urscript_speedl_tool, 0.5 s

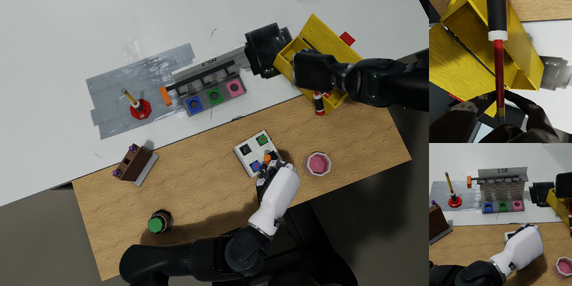R 244 710 296, 27 74 62, -92 39 -7, 5, tips 5 105 173, 7 132 189, -8 97 125, -27 96 127, -46 99 126. L 129 687 60, -13 79 60, 87 -20 45, 15, tips 36 101 156, 39 142 165, 38 104 105, 57 107 99, 74 111 95. Camera 841, 0 99 16, 100 0 0

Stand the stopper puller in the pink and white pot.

speedl(in_tool([0.000, -0.003, 0.002, 0.01, -0.01, -0.01]), a=5) # right
rq_move(255) # right
set_thumb([0.000, 0.000, 0.000]) # right
set_index([0.000, 0.000, 0.000]) # right
set_middle([0.000, 0.000, 0.000]) # right
set_ring([0.000, 0.000, 0.000]) # right
set_little([0.000, 0.000, 0.000]) # right
speedl(in_tool([-0.110, 0.200, 0.016, -0.25, 0.75, 0.65]), a=5) # left
rq_move(255) # left
set_thumb([0.000, 0.000, 0.000]) # left
set_index([0.000, 0.000, 0.000]) # left
set_middle([0.000, 0.000, 0.000]) # left
set_ring([0.000, 0.000, 0.000]) # left
set_little([0.000, 0.000, 0.000]) # left
